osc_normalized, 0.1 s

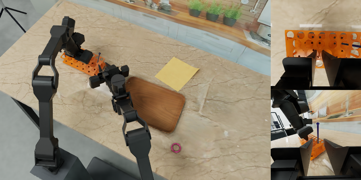R 464 253 106, 57 82 -3, 81 -57 -13, 30. L 485 415 50, 25 0 -97, -2 -100 -1, 10. Camera -89 -191 1036, 46 23 -86, 45 -89 0

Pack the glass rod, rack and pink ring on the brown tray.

[-0.003, -0.003, -0.003, 0.000, 0.000, 0.000, 0.25, 0.000, 0.000, 0.000, 0.000, 0.000, 0.000, 1.00]
